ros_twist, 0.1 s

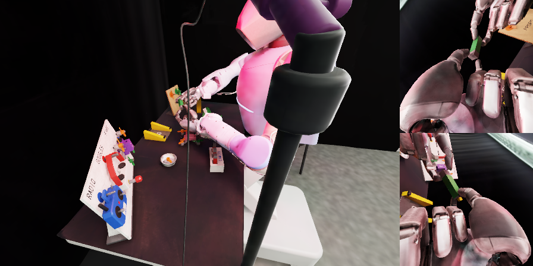R 476 -62 214, 26 97 2, -63 15 76, 12, tips -47 -79 195, -45 -100 196, -28 -75 101, -8 -76 93, 11 -84 84. L 454 -4 191, 46 -79 41, 59 -8 -80, 28, tips -48 77 195, -46 112 194, -28 79 96, -7 80 91, 13 87 82. Camera 236 816 597, 12 -82 -55, -99 -15 0

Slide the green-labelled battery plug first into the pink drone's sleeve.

right_twist: {linear: {x: 0.000, y: 0.000, z: 0.000}, angular: {x: 0.00, y: 0.00, z: 0.00}}
right_gripper: {position: 0.006}
right_thumb: {thumb_x: 0.000, thumb_y: 0.000, thumb_z: 0.000}
right_index: {index_x: 0.000, index_y: 0.000, index_z: 0.000}
right_middle: {middle_x: 0.000, middle_y: 0.000, middle_z: 0.000}
right_ring: {ring_x: 0.000, ring_y: 0.000, ring_z: 0.000}
right_little: {little_x: 0.000, little_y: 0.000, little_z: 0.000}
left_twist: {linear: {x: 0.007, y: -0.014, z: 0.009}, angular: {x: 0.00, y: 0.00, z: 0.00}}
left_gripper: {position: 0.030}
left_thumb: {thumb_x: 0.000, thumb_y: 0.000, thumb_z: 0.000}
left_index: {index_x: 0.000, index_y: 0.000, index_z: 0.000}
left_middle: {middle_x: 0.000, middle_y: 0.000, middle_z: 0.000}
left_ring: {ring_x: 0.000, ring_y: 0.000, ring_z: 0.000}
left_little: {little_x: 0.000, little_y: 0.000, little_z: 0.000}
